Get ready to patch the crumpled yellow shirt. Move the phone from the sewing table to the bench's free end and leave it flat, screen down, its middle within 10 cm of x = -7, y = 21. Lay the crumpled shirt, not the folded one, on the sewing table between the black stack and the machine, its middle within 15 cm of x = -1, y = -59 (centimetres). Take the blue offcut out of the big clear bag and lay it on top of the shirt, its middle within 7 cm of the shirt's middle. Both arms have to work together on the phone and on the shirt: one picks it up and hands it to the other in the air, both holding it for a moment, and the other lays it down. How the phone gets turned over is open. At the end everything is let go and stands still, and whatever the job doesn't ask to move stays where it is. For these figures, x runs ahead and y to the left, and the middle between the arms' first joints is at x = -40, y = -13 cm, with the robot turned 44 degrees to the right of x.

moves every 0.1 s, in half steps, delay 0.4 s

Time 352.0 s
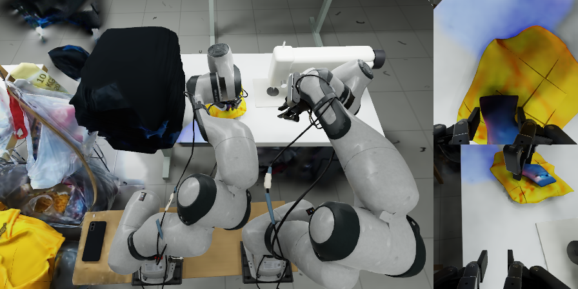C562 R560709398453586521515485598030e570632268 L510727422511598514422500563053e496658292

L500498500
L500494500
L498492498
L498490498
L499488496
L499486496
L497480493498500500509
L497476493498500500509
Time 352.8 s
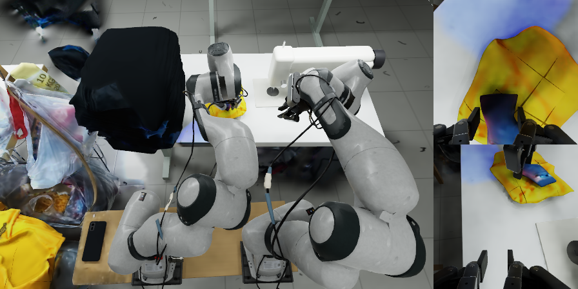C562 R560709398453586521515485598030e570632268 L509726422511598514422500563053e496658292

L497460493500500500512
L499448496
L506434489500500498505
L512428486
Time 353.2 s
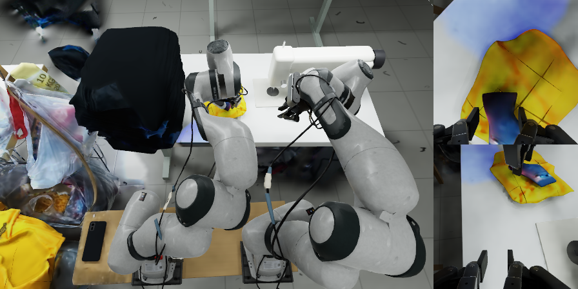C562 R560709398453586521515485598030e570632268 L509723421511598513422500563059e496657292

L519424483
L521424483
L514456490
L503488496
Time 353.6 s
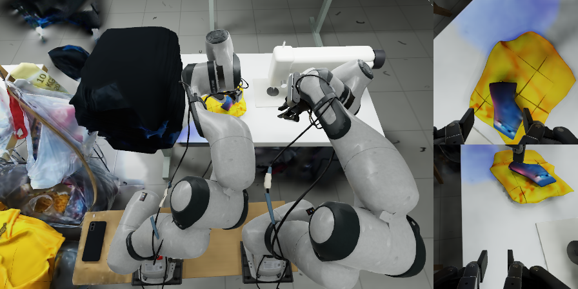C562 R560709398453586521515485598030e570632268 L509711420512598514422500563067e494654291

L500508502
L501504504
hold
hold
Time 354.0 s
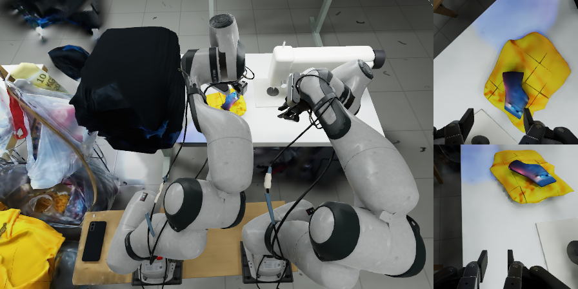C562 R560709398453586521515485598030e570632268 L512699417512598513422501562068e491652290

hold
hold
hold
hold
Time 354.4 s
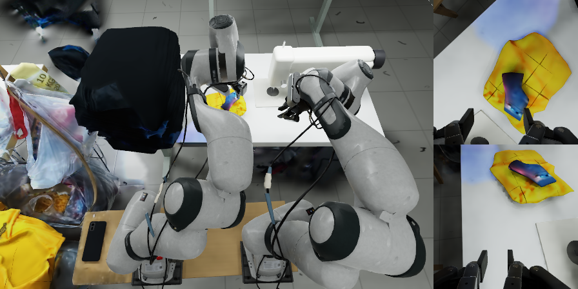C562 R560709398453586521515485598030e570632268 L512700417512598513422501562068e491652290

hold
hold
hold
hold
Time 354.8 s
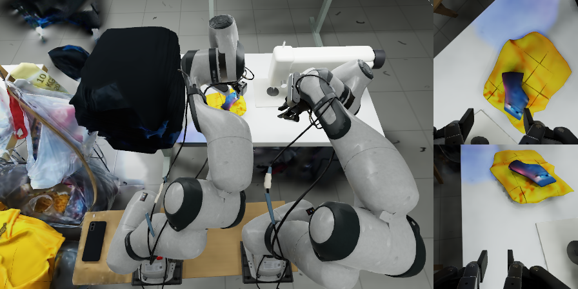C562 R560709398453586521515485598030e570632268 L512700417512598514422501563068e491652290

hold
hold
hold
hold
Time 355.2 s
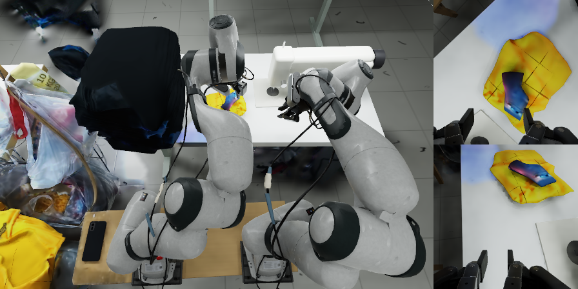C562 R560709398453586521515485598030e570632268 L512700417512598514422501563068e491652290

hold
hold
hold
hold
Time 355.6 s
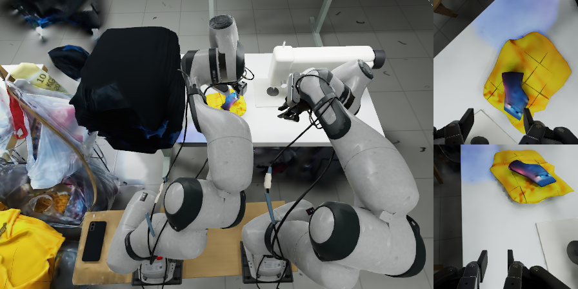C562 R560709398453586521515485598030e570632268 L512700417512598514422501563068e491652290

done
